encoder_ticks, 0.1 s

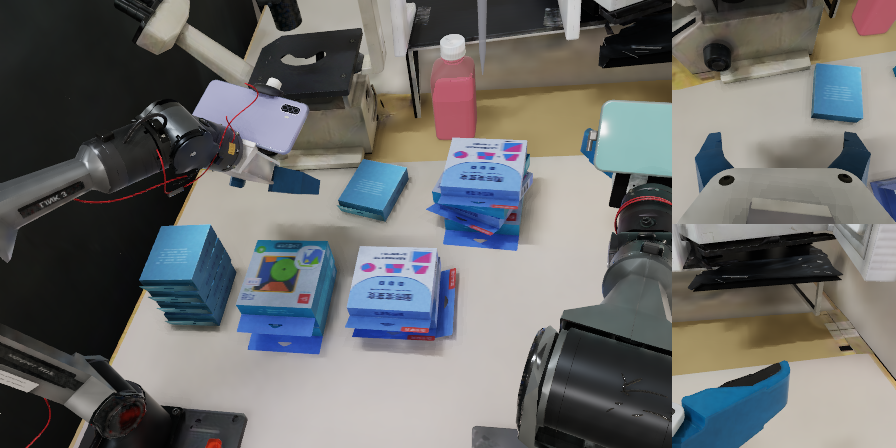R joints -19 61 -18 -13 -23 148, 370 -379 166, 93 -24 -29, -25 -97 1, 128. L joints -31 82 -60 23 40 102, 363 139 132, 60 -11 -79, -19 -98 -1, 109. Camera -256 -188 761, 62 26 -74, 16 -97 -21
1827,2746,1840,1897,1791,3731,128,1699,2977,1369,2305,2500,3213,109

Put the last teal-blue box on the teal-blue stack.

1827,2746,1840,1897,1791,3731,128,1669,3162,1252,2328,2427,3190,109
